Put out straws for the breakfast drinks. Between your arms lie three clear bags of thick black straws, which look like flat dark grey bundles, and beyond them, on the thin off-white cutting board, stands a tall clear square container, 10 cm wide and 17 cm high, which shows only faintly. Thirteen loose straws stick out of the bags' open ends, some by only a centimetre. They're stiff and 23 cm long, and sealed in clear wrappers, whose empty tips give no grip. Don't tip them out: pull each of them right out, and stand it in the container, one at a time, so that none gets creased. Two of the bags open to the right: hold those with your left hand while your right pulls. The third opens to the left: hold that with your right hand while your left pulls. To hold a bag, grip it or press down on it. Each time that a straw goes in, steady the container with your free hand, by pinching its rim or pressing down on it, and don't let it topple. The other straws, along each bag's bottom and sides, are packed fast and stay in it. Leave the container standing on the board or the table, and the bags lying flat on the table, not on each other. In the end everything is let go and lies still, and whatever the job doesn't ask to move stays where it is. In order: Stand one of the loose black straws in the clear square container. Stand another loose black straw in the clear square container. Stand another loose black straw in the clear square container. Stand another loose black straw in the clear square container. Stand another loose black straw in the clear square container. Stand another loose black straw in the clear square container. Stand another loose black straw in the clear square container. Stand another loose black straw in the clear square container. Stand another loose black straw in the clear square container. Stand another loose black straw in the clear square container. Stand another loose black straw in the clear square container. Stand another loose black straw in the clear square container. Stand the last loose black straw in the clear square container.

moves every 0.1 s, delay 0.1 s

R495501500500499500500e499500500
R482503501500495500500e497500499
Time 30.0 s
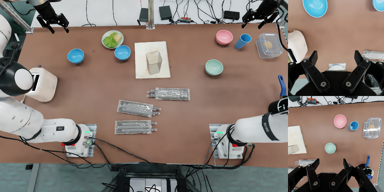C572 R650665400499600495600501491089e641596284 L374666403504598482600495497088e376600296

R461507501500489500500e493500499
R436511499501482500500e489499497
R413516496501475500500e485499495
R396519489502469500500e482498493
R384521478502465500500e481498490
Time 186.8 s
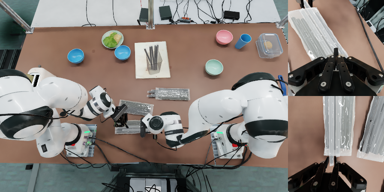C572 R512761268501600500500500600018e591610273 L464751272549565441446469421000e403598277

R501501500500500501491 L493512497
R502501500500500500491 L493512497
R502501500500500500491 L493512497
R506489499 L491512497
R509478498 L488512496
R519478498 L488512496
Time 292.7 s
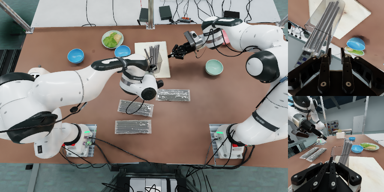C572 R539713388409528470472514595000e626619318 L499704364496568573415537461026e408599274

R513516454505486490500 L490518464477486492500
R512517455505486490500 L493520467477486492500
R513518456505487490500 L496521469478485492500
R514519457506487489500 L499523472479484492500
R515519458506487489500 L503525475480484492500
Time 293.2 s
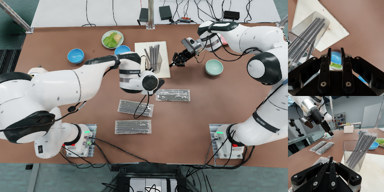C572 R541721373418538457460516590000e625617315 L496712353492586550431532435026e407599274

R515519458506487489500 L507530479481483493500
R515518459506487490500 L512534482481482493500
R515518459505487490500 L516538485482481493500
R516518459505486490500 L520540488483481493500
R516518460505486490500 L523542490484481493500
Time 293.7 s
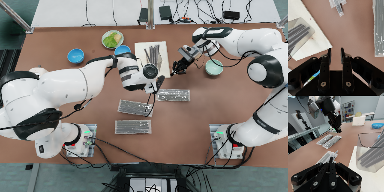C572 R544729358430548447450519584000e622614312 L497722346491596526454519413026e411601276

R516518461506487490500 L526544492485480492500
R516519461505487490500 L528545494487479491500
R517517463505488491500 L528544496488479492500
R515512472504490493500 L523533497492484493500
R514511477503492494500 L521527498493487494500
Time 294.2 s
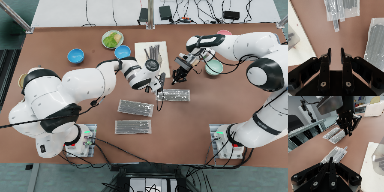C572 R547737345444556440441523577000e619613309 L502738343494600508480506402026e422608281

R514511481502493494500 L519521497494489495500
R515512483501494495500 L518517496495490495500
R513510486501495495500 L516513497496492495500
R512510489501496496500 L513513497497495496500
R510509491501496496500 L511512497497496497500
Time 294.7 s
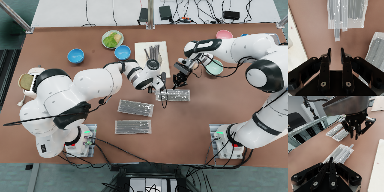C572 R549742338449558437438526574000e618613308 L506746343497600502491502400026e427613284

R509509493500496497500 L509512497498497497500
R509509494500496497500 L509512497498498497500
R509510495500496497500 L509512497498498497500
R509511495500497497500 L509512497498498497500
R508509495500497497500 L509509497498498497500
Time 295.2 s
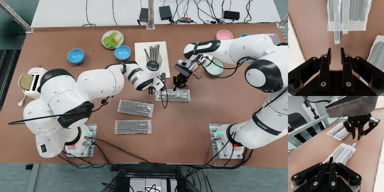C572 R550744336450558436438528573000e617613309 L507750343497600501493501400026e429615285

R507507497500497497500 L509506497498499497500
R507505498501497497500 L508504497498499497500
R506504499501497498500 L508502497499499497500
R506503499501497498500 L508501497499499497500
R506503499501497498500 L507501497498499497500
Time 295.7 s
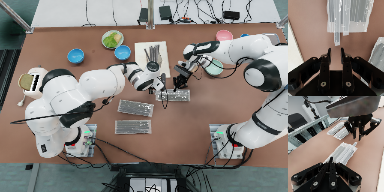C572 R551745335451558435438530573000e617614309 L507752343498600501494501400026e430616286

R505503499501497498500 L506502497
R503501500 L504502499
L502501501
hold
R500498502
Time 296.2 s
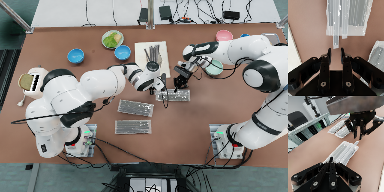C572 R552746334454560434437530572000e616614309 L509752342500600500495500400026e430616286

R499498502
R499498502
R499498501
hold
hold
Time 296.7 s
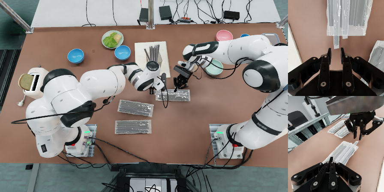C572 R552746335454560434437530572000e616614309 L509752343500600500494500400026e430617286

hold
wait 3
R502506497499500499500 L500509499
R504512493497500499500 L500518498
R504515491496500498500 L503526498
R505517490496500498500 L506531499501499500500
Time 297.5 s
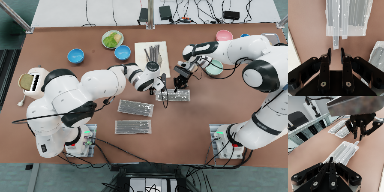C572 R552747334454559433437531571000e616614309 L509754342500600499495499400026e431618286

R504516491496500498500 L511525500
R504514492497501499500 L515517501
R503512494 L514508502
R502510494498501499500 L510502502
R503512495 L505500501
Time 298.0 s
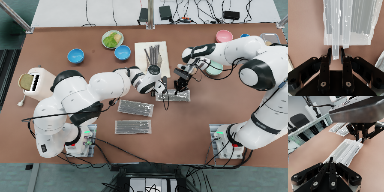C572 R554751331456557431437535569000e615617311 L512762342500600499494499400026e435622287

R503513494498501499500 L502499499
R503513495
R503513495
R503513496 L500500499500499501474
R503512497 L500500499500499501474
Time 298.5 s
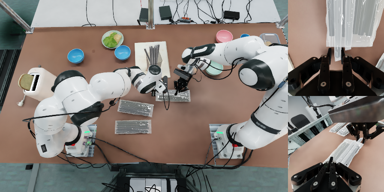C572 R554751330456556430437536569000e615617312 L513761342501600500494500400025e435623288

R503512497 L499500500500499501475
R503512497 L499500500500499501490
R502512497 L498500501500499501490
R502512497 L498500501501499501490
R504512496 L494489503
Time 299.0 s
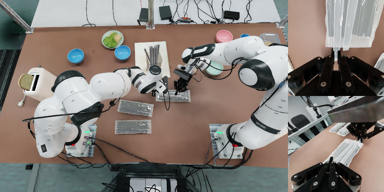C572 R554751330456556430437536569000e615617312 L513761341500600499495499400010e435623287

R506512494 L491479503
R506512494 L481479499
R506512494 L471481494
R506512494 L458486490
R506512494 L448490487
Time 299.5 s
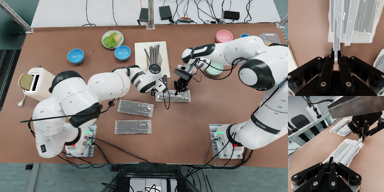C572 R554751330456556430437536569000e615617312 L510758342499600500497500400010e434621286

R506512494 L444492487
R506512494 L443492489500503498490
R506512494 L443492490500503498490
R506512494 L444491491500504498490
R506512495 L446491490500503497490
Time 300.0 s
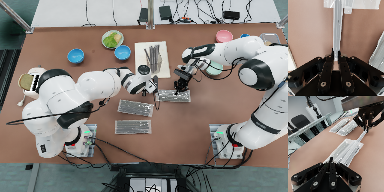C572 R554751330456556430437536569000e615617312 L493759341497600500498500400010e427614284

R506512495 L446491489500503497490
R506512495 L447489489500503497490
R506512495 L447487490499504497490
R506512495 L448484491499504497490
R505512495 L448482492500504496490
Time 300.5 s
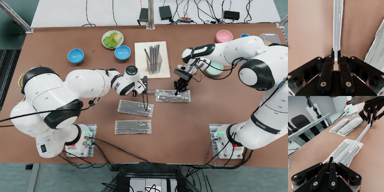C572 R554751330456556430437536569000e615617312 L475759341496600500498500400009e420608284

R505512495 L453480499500503496490
R505512495 L456479505500504496490
R505512495 L468470504500504497490
R505512495 L478463502501504497490
R503502501502501500500 L489457498502506499490
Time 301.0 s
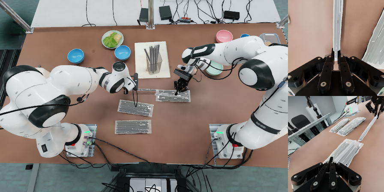C572 R554751330456556430437536569000e615617312 L461754345498600500499500400009e411603283

R500492506505501501500 L495454496502507500490
R497480514508501503500 L501457498504508501490
R493468521511501504500 L506462501505509502490
R491459524512500505500 L509468504506509503490
R488449531512502507500 L517462511510513506490
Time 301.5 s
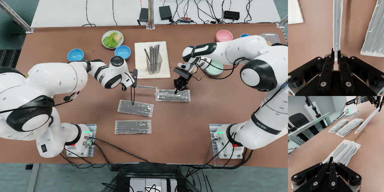C572 R553748334455558433437532571000e616615310 L461740347497600503492503400009e402598280

R487444537511504509500 L523455518513516509490
R489452536507507509500 L527451520514517509490
R490461534503509510500 L527451520513516509490
R490471529500510510500 L522457517512514508490
R489477528498511510500 L519459517512514508490
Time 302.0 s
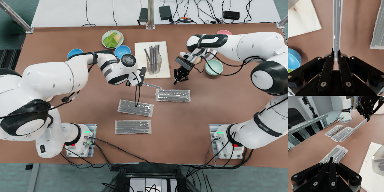C572 R550732346448562441438520576000e620609304 L471726354488598519474515405009e401597278

R487478529497511511500 L519459518512515508490
R487480528497511511500 L518462516511514507490
R486480531496511511500 L519461516512515508490
R486480533496511511500 L520460517513516509490
R486481531497510511500 L518464516512515508490
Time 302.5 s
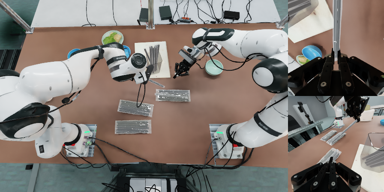C572 R548726355436555446446518582000e622610306 L479712361484592535458525413009e402597276

R486481533497511511500 L520463517512515508490
R485479535496512511500 L521462519513516509490
R486480532497511510500 L519467517512515509490
R487479534496511511500 L520466518512516510490
R486478536496512511500 L521465520513517511490
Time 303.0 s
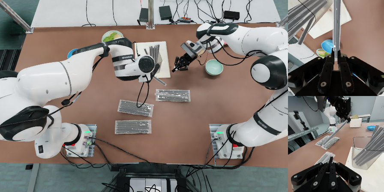C572 R546721365426547453454516588000e624612310 L486699367483585551443533425009e402597275

R487480532496511510500 L519470518512516510490
R487479535496511510500 L520468519513516511490
R486477537496512511500 L522466520514517512490
R487479533497511510500 L519471517512515511490
R485478535496511511500 L520468517513516511490
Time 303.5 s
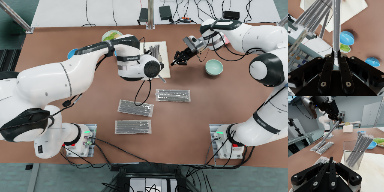C572 R543716376417538460463516592000e625615313 L493687373485574566429538441009e404598274

R482477537496512511500 L521465519514517512490
R484480531497510510500 L516472515511514511490
R477481531497510510500 L517470516513515511490
R470480531497511511500 L518467518515517513490
R460483528499510511500 L519464519517519514490
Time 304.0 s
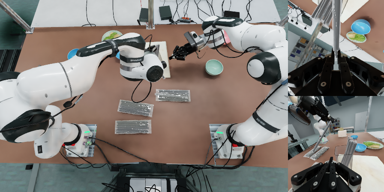C572 R539711385410529468472516595000e625617316 L498676379488561578417538458009e405598274

R455488523500509509500 L520463519518520515490
R455494517501507507500 L518465518518520515490
R457497511502506505500 L515467517517520515490
R469497510502505504500 L511478511512516512490
R480496510502504503500 L506480509512515512490
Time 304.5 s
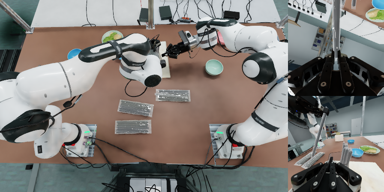C572 R526709389406522473476515596000e622620318 L503662387497540592406531483009e405598274

R489495511502504503500 L503481508512516513490
R493494512502504503500 L501486504510514511490
R494494511502505503500 L496491501509514512490
R494494511502505503500 L493492499509513511490
R495496508502503502500 L491493497508513511491
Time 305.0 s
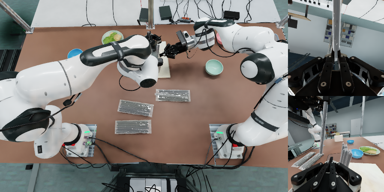C572 R523709390406522475478514596000e621621318 L505655392504524597402520499009e404598275

R496497504 L490495495506511508490
R497498501 L489497494505510507491
R498499500 L489499493504509506491
L488500493504509506491
L488501492504509506491
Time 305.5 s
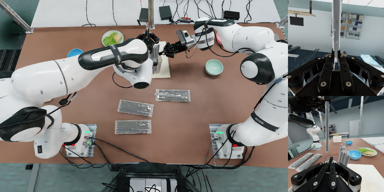C572 R522708392405521477480513597000e621621318 L503653394510515598401511508009e401597275

L490502492503508505491
L492502491501507503491
L494502491500506502491
L496501491499505502490
L496501491499505501490
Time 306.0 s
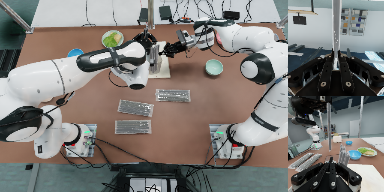C572 R522708392405521477480512597000e621621318 L501653394512512599401507512009e399596275

L496502492499505501490
L496501492499504501490
L496501494
L498500496
L501499498
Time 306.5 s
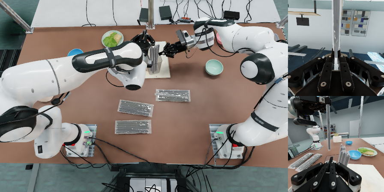C572 R522708392405521477480513597000e621621318 L499653392516513598401506515009e396595274

L502500500
L503501501
L503501502
L502501502
L502501503
L502501503
L502501502
L502501502
L502501502
L502500502
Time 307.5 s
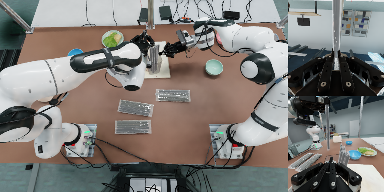C572 R522708392405521477480513597000e621621318 L499653392517513598401506516009e395595274

L502499502
L502498502
L501498502
L501498501
hold
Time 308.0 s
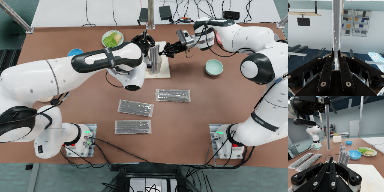C572 R522708392405521477480513597000e621621318 L500653392517513598401506516009e396595274

hold
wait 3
R501507498498500500500 L506502507503500500490
R501514496 L514503515506500499490
R502521495496500499500 L523505524510500499490
R501524495496500499500 L530507530512500497490
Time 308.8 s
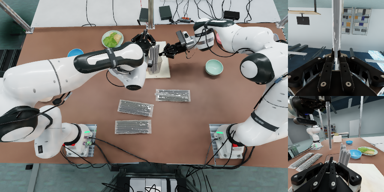C572 R522710391405521477480514597000e621622319 L501653394516510598401504516009e398596275

R501525496496500499500 L533510532513500496490
R501524496496500499500 L533511531513500496490
R501516498 L527513524510500497490
R501515499 L520515518507500497490
R501515499 L512521511504501497490
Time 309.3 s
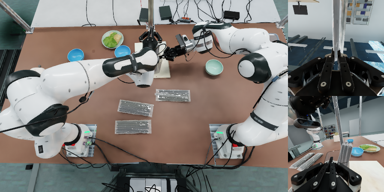C572 R523715389405520476480518596000e621624320 L511657403515496599401503515009e414603278

R501515499 L505527506502501497490
R501515499 L502534504501502497491
R501515499 L501543502500502497491
R501515499 L500556500498502498491
R501515499 L500569499496502498491
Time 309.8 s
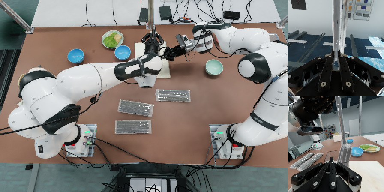C572 R523715389405520476480518596000e621624320 L513662405514489598401504515009e421608280

R501515499 L500583499494502499491
R501515499 L500583498492502500491
R501515499 L499583497490503501491
R501515499 L498583496488503501490
R501515499 L497583495487503501490
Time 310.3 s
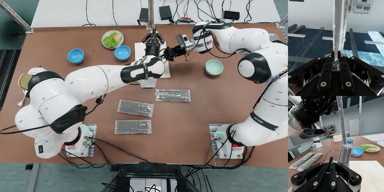C572 R523715389405520476480518596000e621624321 L514662406513481597401505514009e425610280

R501515499 L496583494486503501490
R501515499 L495582494486503501490
R501515499 L495582494486503501490
R501515499 L495582494486503501490
R501515499 L495582494486503501490
R501515499 L495582494486503501490
R501515499 L495582494486503501490
R501515499 L495582494486503501490
R501515499 L495582494486503501490
R500500500500500500500 L500500500500500500490
hold
L500496500
L500497500
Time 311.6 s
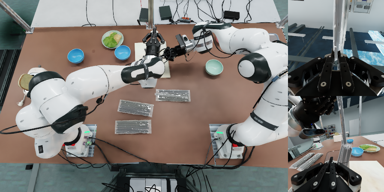C572 R523715389405520476480518596000e621624321 L514662407513481597401505514009e425611280

L500498500
hold
hold
hold
hold
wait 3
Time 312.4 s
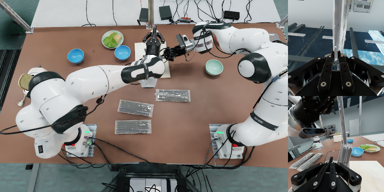C572 R523715389405520476480518596000e621624321 L514661407513480597401505514009e425611280

hold
hold
hold
R501503500 L498493500
R501506499499500500500 L498484500
R501509498 L498474501
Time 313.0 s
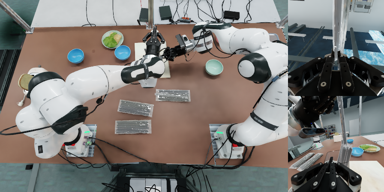C572 R523715389405520476480518596000e621624321 L514661407513480597401504514009e425610280

R501512497498500499500 L498466501
R501512497 L496462500
R500512497 L495461499
R500512497 L493469494496500499491
R500512497 L492478489494501500491
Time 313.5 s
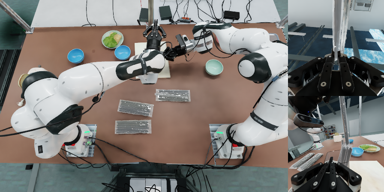C572 R523715389405519476480518596000e621624321 L515649408513480597401504514009e422608279

R500512497 L491490480489502500491
R500512497 L488499474486502501491
R500512497 L487502474488502501491
R500512497 L486507476490501500491
R500512497 L486511480492501500491
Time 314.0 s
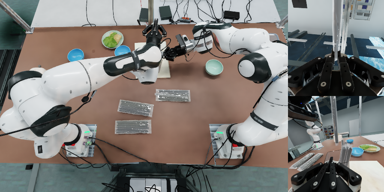C572 R523715389405519476480518596000e621624321 L515646403515491598401505515009e415603278

R500512497 L488514483494501500491
R500512497 L490512486495501500491
R500512497 L491510488497500500491
R500512497 L492508490
R500512497 L492508491
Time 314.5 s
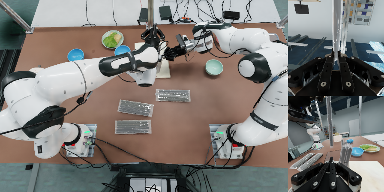C572 R523715389405519476480518596000e621624321 L513650400516497599401505516009e412602277

R500512497 L492508492
R500512497 L493509492
R500512497 L494506492
R500512497 L494503493
R500512497 L495501494
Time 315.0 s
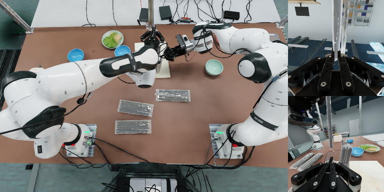C572 R523715389405519476480518596000e621624321 L512653399516499599401503516009e412602277

R500512497 L495500494
R500512497 L495500494
R500512497 L495500494
R500512497 L494499495
R500512497 L494498496
R500512497 L495498498
